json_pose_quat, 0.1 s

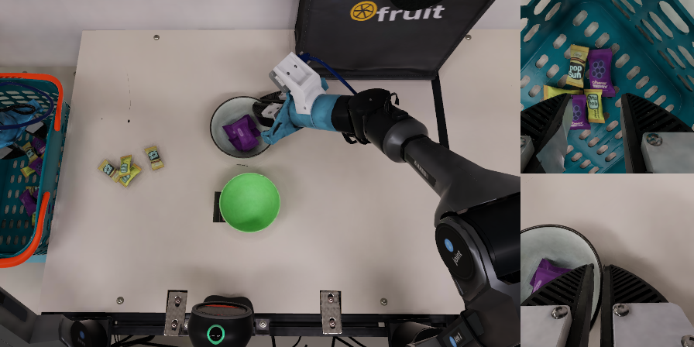R 429 -23 202, 39 65 -65, 76 -63 -18, 7. L 401 505 78, 12 13 -98, 72 -69 -1, 40. Camera 109 -25 847, 27 1 -96, 0 -100 -1
{"right": {"position": [0.429, -0.023, 0.202], "rotation": [0.248, -0.836, -0.354, -0.338], "gripper": 0.007}, "left": {"position": [0.401, 0.505, 0.078], "rotation": [0.037, -0.917, -0.389, -0.080], "gripper": 0.040}}

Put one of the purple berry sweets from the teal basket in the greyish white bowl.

{"right": {"rotation": [0.249, -0.836, -0.354, -0.337], "gripper": 0.000}, "left": {"position": [0.412, 0.509, 0.070], "rotation": [0.038, -0.905, -0.415, -0.083]}}
